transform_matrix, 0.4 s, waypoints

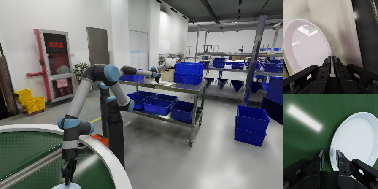R -351 -954 32, -14 -42 -90, -28 -85 45, 26. L 932 584 125, 45 18 -87, -83 -26 -48, 5. Camera -220 -1634 659, 34 89 -29, 93 -36 0
right matrix: 0.951 -0.277 -0.138 -0.351 -0.309 -0.851 -0.424 -0.954 0.000 0.446 -0.895 0.032; gripper: 0.026
left matrix: 0.316 -0.834 0.451 0.932 -0.948 -0.262 0.180 0.584 -0.032 -0.485 -0.874 0.125; gripper: 0.005

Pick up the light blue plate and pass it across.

right matrix: 0.948 -0.284 -0.142 -0.349 -0.318 -0.849 -0.423 -0.956 0.000 0.446 -0.895 0.030; gripper: 0.000
left matrix: 0.315 -0.836 0.448 0.932 -0.949 -0.262 0.177 0.582 -0.031 -0.481 -0.876 0.118; gripper: 0.000
